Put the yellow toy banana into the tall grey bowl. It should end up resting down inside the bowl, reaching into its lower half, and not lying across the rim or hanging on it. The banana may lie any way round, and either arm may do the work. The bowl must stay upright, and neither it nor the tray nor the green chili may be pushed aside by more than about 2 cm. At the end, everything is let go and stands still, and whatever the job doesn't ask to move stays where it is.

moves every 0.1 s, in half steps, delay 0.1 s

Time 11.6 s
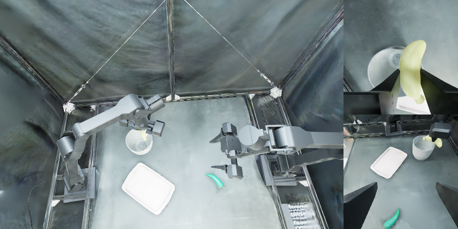C564 R532685300424565499501502600087 L464715335500600503596501471023

L475492481494498502490
L495498496
hold
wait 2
L497510500
L496522498
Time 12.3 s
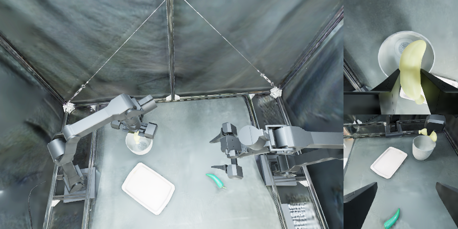C564 R532685300424565499501502600087 L459713332499600499596501471023

L495528496
L495528496
L496528498
L496528498
L498526497
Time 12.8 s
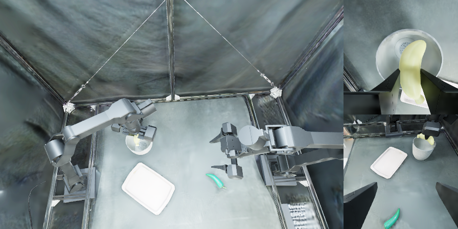C564 R532685300424565499501502600087 L457720331499600499596501471023

L498526497
L499528498
L499528498
L499528498
L502526499
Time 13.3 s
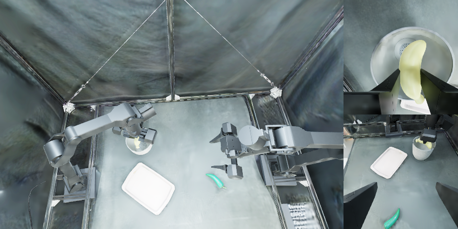C564 R532685300424565499501502600087 L457727331499600499596501471023

L502516499
L502516499
L502518499
L500518500
L502516499
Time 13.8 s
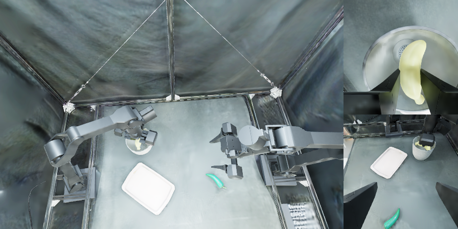C564 R532685300424565499501502600087 L457732331499600499596501471023

L500518497
L499516498
L500512500502500499490
L500512500
L502512499
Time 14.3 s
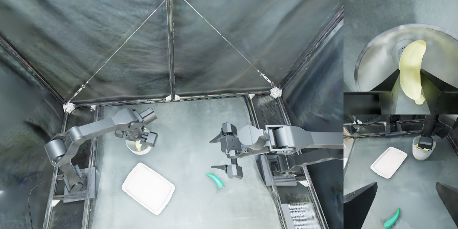C564 R532685300424565499501502600087 L457735330499600500596501471023

L500510500
L502510499
L500510497
L499510498
L500508500
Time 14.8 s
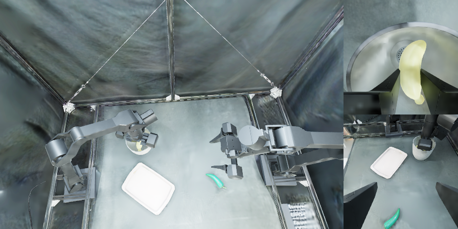C564 R532685300424565499501502600087 L457738330500600500596500471023

L500510500
L500510500
L499510498
L500510500
L502510499
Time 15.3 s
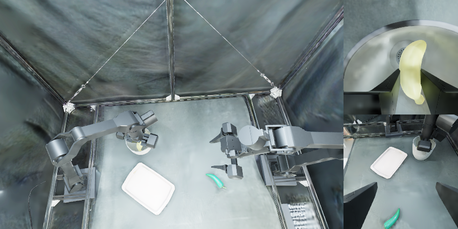C564 R532685300424565499501502600087 L458740330500600500596500471023

L499508498
L499502498502500499526
L500502500500500500526
L500500500500500500524
hold
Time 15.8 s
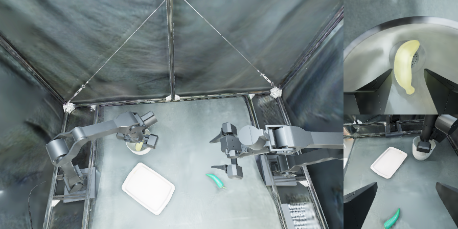C564 R532685300424565499501502600087 L458741330500600500596500471047

hold
hold
hold
hold
L501488502
L505458507
